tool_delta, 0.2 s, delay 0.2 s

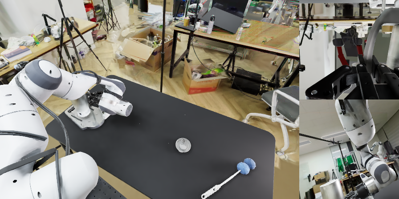R -389 763 817, -81 18 56, -57 -2 -82, 12. Camera 901, 0 70 71, 100 0 0

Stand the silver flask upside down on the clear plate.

R514497503501498499488
